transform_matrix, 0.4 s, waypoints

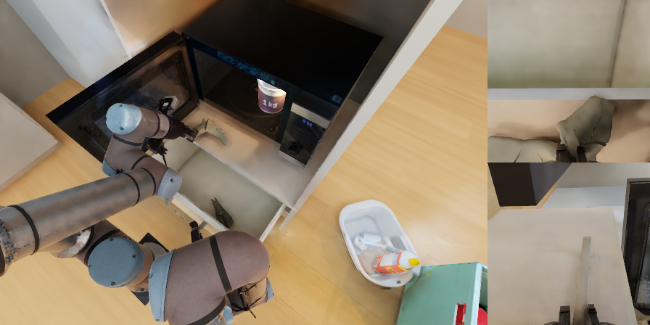R 197 257 260, 53 84 -15, 8 12 99, 16. L 443 447 410, 60 -3 -80, 5 100 -1, 9. Camera 152 7 1094, 38 28 -88, 59 -81 0
right matrix: -0.845 0.081 0.528 0.197 0.534 0.121 0.837 0.257 0.004 0.989 -0.146 0.260; gripper: 0.016
left matrix: -0.802 0.049 0.595 0.443 0.036 0.999 -0.034 0.447 -0.596 -0.006 -0.803 0.410; gripper: 0.009

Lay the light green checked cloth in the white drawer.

right matrix: -0.845 0.081 0.529 0.197 0.536 0.122 0.836 0.257 0.004 0.989 -0.146 0.260; gripper: 0.000
left matrix: -0.838 -0.403 0.367 0.407 -0.408 0.911 0.068 0.427 -0.362 -0.092 -0.928 0.474; gripper: 0.000
